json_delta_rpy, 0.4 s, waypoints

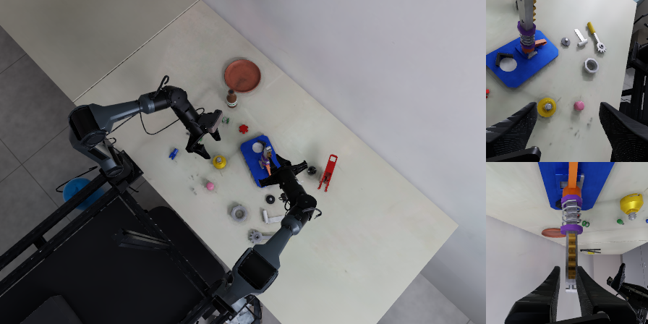R 404 -87 180, 30 81 -50, -94 35 -1, 20. L 282 90 192, 1 -65 -76, -87 -38 31, 78. Camera 105 -255 1337, 18 20 -96, 73 -68 0

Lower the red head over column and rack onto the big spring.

{"right": {"position": {"x": -11.0, "y": -12.5, "z": 5.8}, "rotation": {"roll": -0.5, "pitch": 0.4, "yaw": 0.8}, "grip": 0.19}, "left": {"position": {"x": 0.0, "y": 0.0, "z": -0.1}}}
